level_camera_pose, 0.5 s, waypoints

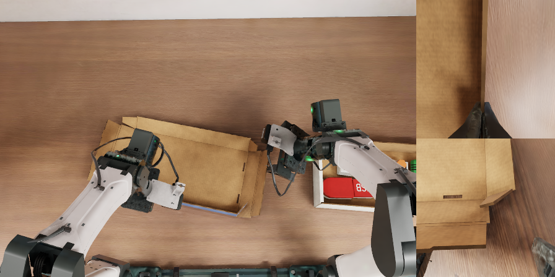R 155 842 274, -60 78 16, 27 0 96, 90. L -163 849 168, 0 100 0, -21 0 -98, 3. Camera 886, -1 94 35, 100 1 0
R539710319440578516527500596090 L459712292500600500479500402003

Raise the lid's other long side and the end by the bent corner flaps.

R540712319439577517529502596090 L459714291499600498479498402000
